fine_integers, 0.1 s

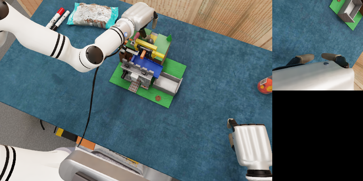R 291 -302 186, 32 19 -93, 79 48 38, 17, tips -4 77 124, -2 119 130, -9 86 77, -27 86 72, -46 90 69. L 535 62 188, 13 -41 -90, 98 -6 17, 29, tips -1 70 134, 0 123 142, 10 86 85, 28 87 81, 46 93 78. Camera 132 -46 767, 28 11 -95, 39 -92 0
29143,-30218,18600,14276,25333,4892,1664,-388,7666,12361,-196,11869,13016,-894,8603,7710,-2676,8557,7207,-4578,9045,6882,53549,6188,18766,20211,18317,-2518,2863,-141,7017,13415,-18,12259,14153,974,8577,8510,2767,8705,8065,4627,9330,7784

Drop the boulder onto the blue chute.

29142,-30218,18599,14279,25326,4867,2363,-390,7724,12340,-191,11804,12990,-892,8604,7703,-2675,8557,7206,-4577,9045,6882,52351,8567,21624,20400,18195,-2086,3636,-141,7072,13402,-16,12200,14135,974,8577,8509,2767,8705,8064,4629,9330,7790
